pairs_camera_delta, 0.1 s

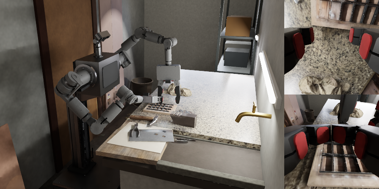R 80 35 2045, 32 1 95, 95 4 -32, 1. L 211 51 2088, 5 94 33, -96 -4 27, 106. Camera 798, 0 -94 -34

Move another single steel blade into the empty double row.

R: position x=+14 y=+1 z=-5 rotation rx=-1.3 ry=-0.3 rz=+0.9 grip=-1 | L: position x=-2 y=+2 z=+4 rotation rx=+0.7 ry=+0.4 rz=+0.3 grip=-1
